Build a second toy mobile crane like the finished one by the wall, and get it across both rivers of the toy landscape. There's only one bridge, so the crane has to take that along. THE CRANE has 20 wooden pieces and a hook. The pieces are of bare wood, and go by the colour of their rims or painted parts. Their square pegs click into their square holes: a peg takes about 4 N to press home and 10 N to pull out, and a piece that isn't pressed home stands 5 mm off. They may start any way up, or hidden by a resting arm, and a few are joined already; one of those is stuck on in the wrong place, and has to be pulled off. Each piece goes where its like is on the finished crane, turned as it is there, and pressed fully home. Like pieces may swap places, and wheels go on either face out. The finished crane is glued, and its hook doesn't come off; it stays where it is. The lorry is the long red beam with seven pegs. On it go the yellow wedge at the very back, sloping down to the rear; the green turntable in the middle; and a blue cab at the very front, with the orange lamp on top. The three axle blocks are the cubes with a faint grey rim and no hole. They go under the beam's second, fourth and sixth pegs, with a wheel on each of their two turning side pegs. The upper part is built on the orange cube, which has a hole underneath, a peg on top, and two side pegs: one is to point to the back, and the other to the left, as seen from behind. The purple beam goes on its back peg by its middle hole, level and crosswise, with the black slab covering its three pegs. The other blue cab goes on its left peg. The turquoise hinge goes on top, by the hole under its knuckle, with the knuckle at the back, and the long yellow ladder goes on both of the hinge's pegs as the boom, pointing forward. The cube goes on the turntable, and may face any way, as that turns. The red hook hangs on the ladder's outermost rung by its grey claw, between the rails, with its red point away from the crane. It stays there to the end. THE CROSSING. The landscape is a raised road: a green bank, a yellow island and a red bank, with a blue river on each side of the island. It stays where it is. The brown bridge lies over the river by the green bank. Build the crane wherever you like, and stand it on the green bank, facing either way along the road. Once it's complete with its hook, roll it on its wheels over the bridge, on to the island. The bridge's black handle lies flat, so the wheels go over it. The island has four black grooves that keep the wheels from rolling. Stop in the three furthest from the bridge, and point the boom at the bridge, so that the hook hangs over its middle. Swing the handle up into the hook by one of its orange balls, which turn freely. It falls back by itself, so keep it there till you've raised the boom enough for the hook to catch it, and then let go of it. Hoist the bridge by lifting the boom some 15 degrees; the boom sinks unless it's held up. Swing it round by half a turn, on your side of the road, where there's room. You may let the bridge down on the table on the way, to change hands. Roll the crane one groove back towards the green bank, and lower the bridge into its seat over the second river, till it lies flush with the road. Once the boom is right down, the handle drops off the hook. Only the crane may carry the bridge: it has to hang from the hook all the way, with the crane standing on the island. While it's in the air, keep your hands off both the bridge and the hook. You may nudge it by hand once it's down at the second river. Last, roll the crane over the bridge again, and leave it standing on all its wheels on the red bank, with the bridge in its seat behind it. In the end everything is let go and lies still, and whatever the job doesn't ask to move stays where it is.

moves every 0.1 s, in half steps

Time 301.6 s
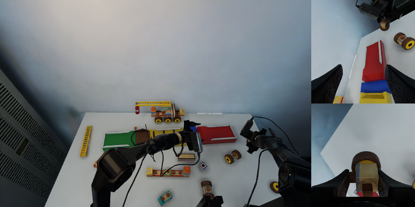C547 R627699361526580554449559437042 L551673356586530541512566426072

R419442538525426452490 L412522396531574511500
R410442534527426453490 L408534377521574513500
R397442524528424458490 L409540367509570511500
R388444519530424459490 L411542366501564510500
R380446505531422460490 L432534396497546508500
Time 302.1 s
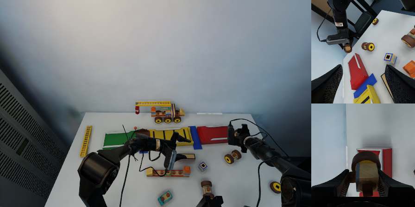C547 R606691365509564576506576436042 L532677333594533501474576440072

R374448496531424463490 L453524425494532506500
R368452482532424467490 L476516459493516504500
R363456471532422467490 L489512480493506501500
R360460454532420470490 L493510490493500501500
R361462441534420472490 L496510493492498500500
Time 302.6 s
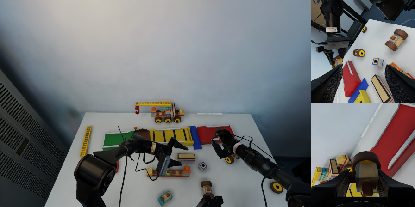C547 R580686361479551583548580464042 L528678326593535491466576444072

R365468425534422477490 L496510493492498500500
R368472414534422480490 L497510494492498500500
R377476400532424484490 L496510496492498500500
R385480391531424486490 L497510494492498500500
R398484381531426489490 L496508496492498500500
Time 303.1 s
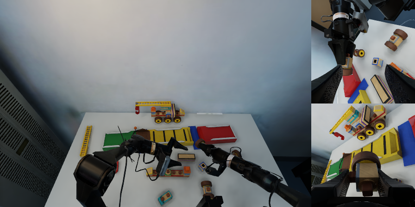C547 R550683339437540566565573518042 L528678326593535491466575444072

R406488376531428491490 L497510494492500500500
R430488397525444494490 L497508494493498499500
R452488421520458497490 L497510494493498501500
R476488459513478499490 L496510496493498501500
R490488484508490500490 L497510497493498501500
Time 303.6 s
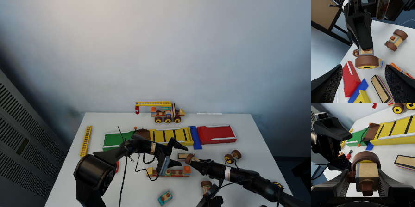C547 R538683321418536545556567548042 L528678326593535491466575444072

R499488499507498501490 L497510497493498501500
R500490503507500501490 L497510497492498500500
R501490504506500500490 L497510497492498500500
R501488504 L497510497493498501500
R501488507 L497510497493498501500
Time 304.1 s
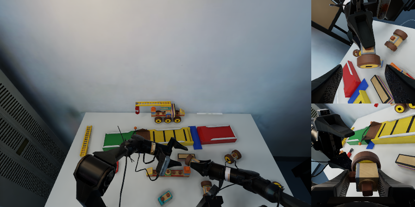C547 R538683320418536544556566549042 L528678326593535491466575444072

R501488507 L497510497492498500500
R501488507 L497510497492498500500
R501488507 L497510497493498501500
R501488507 L497510497493498501500
R501488507 L497510497492498500500
R501488507 L497510497492498500500
R501488507 L497510497493498501500
R501490507 L499510496493498501500
R501492507 L497510497492498500500
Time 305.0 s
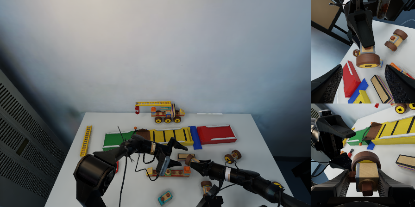C547 R538682320418536544556566550042 L528678326593535491466575444072

R501492507 L497510497492498500500
R501492507 L497510497493498501500
R501492507 L497510497493498501500
R501492507 L497510497492498500500
R501492507 L499510496492498500500
R501492507 L497510497493498501500
R501492507 L497510497493498501500
R500492506 L499510496492498500500
R500494506 L499510496492498500500
R501494507 L497510497493498501500
R501494507 L497510497493498501500
R500494506 L501514496492498500500
R500494506 L507518496492496500500
R500496506 L520524494490496501500
R503496506 L527528496489494500500
R503494506 L524530499490494501500
R500494506 L521528501492494503500
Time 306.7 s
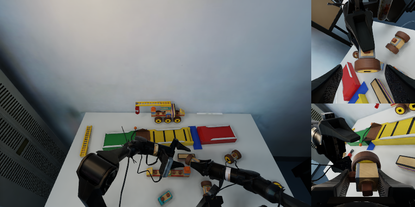C547 R538682320418536545556566550042 L532679325594534491467575443072

R500494506 L520526503492494503500
R500496506 L520524503493496501500
R500496506 L518522504493496501500
R500494506 L516520504494496503500
R500494506 L517520506494494503500
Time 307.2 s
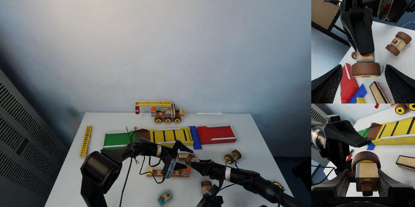C547 R538682320418536545556566550042 L535681324594534490467574442072

R500494506 L517520506494494503500
R500496506 L514518506494494503500
R501496504 L508516506496496501500
R501496504 L506516506496496501500
R501496504 L503516506494496500460
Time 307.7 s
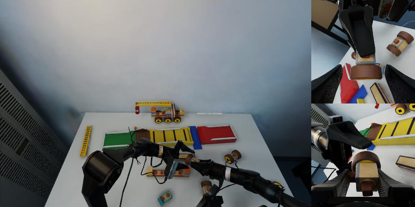C547 R538682320418535545556566550042 L537682324594534491467575442065

R501496504 L503514506493496501460
R501496504 L503514503493496501460
L503512503493496501460
L503512503493496501460
L503510503493496501460
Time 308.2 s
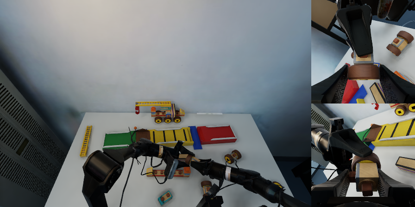C547 R538681321418535545556566550042 L537682324594534491467575442051

L501512504493496501490
L503512503493496501490
L503512503493496501490
L503510503493496501490
L503512503493496501490
L501512504493496501490
L501512504493496501490
L503510503493496501490
L503512503493496501490
L501512504493496501490
L501512504493496501490
L503510503493496501490
L503512503493496501490
L503512503493496501490
L501512504493496501490
L503512503493496501490
L503510503493496501490
L503512503493496501490
L503512503493496501490
L501512504493496501490
L501512504493496501490
L503512503493496501490
L503512503493496501490
L503510503493496501490
L503512503493496501490
R500500500500500500524 L503512503493496501490
R500500500500500500524 L503512503493496501490
R500500500500500500520 L503512503493496501490
L503512503493496501490
R501498499 L501510504494496503490
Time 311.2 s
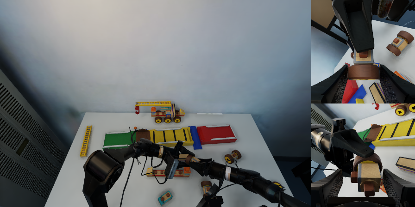C547 R538681321418535545556566550065 L537683325593534491467574441051

R504498499 L500508503
R517494491 L500504500
R530490482
R545486489494508503517 L497498497500502500490
R554490497487516504517 L492494494
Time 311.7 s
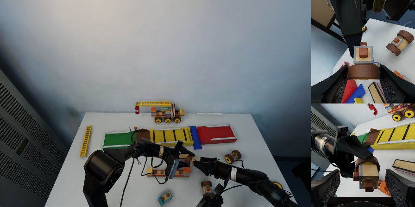C547 R544678321419533549557566549077 L537683325593535492467573440051

R567494535476536513508 L489492494500504500490
R574496568469554520500 L489490492
R586494589465566527500 L490490493
R596492599465574533500 L493490493
R609496597463578537500 L496490493
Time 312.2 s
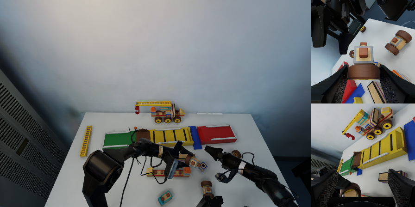C547 R560675335437533571556582512081 L536683325593536491466573440051

R616500590465580538500 L496490493
R622504576466580543500 L496490493
R625506568468580544500 L496492493
R627510556472578545500 L496492493
R630512548475578548500 L496494496
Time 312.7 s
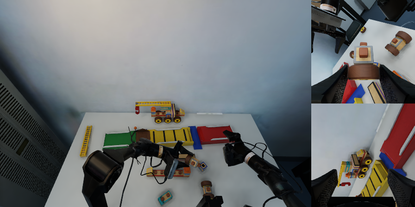C547 R584675350471536589525592471081 L536683324593535490466573440051

R632516535477578551500 L496494496
R630518525479578552500 L496494496
R629520512482578552500 L496496496
R627522505485578552500 L496496496
R624526494487578552500 L496496496
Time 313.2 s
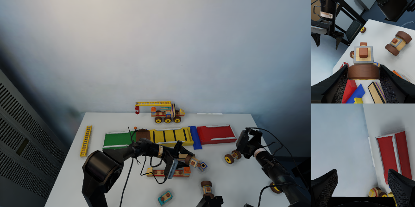C547 R609678354506543590473588460081 L536683324593535490466573440051

R620526487490578552500 L496496496
R614530476492578554500 L496496496
R610532469494578554500 L497498497
R605534460497578554500
R597536456499578552500
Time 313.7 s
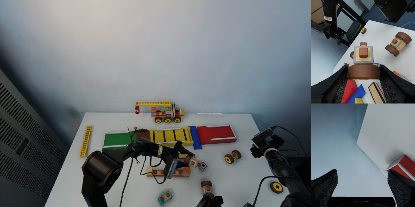C547 R632683349535554577428568485081 L536682324593535490466573441051

R589538450500578554500
R580538445502578552500
R572540439503578551500
R566540436504580549500
R558542433504580547500
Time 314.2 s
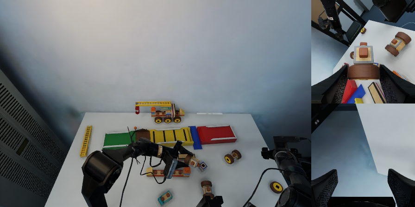C547 R648689338549567555413537533081 L536682324593535490466573441051

R555542431504580544500
R545540429506578542500
R538540428507580544500
R527540428507580544500
R518540428507582544500
